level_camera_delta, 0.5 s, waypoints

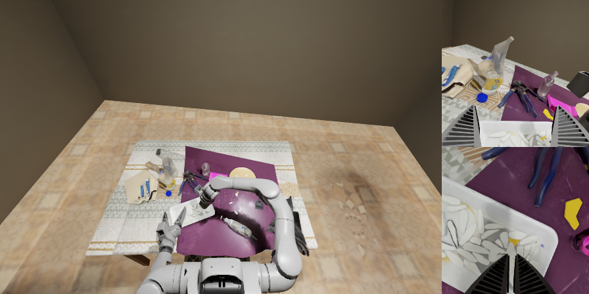R -79 1251 510, -16 98 14, 68 0 74, 9. L -239 1106 414, -2 36 93, 94 -32 14, 119. Camera 1289, 2 77 64, 100 -3 0

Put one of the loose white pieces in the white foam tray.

R489505493499501500496 L500500500500500500499
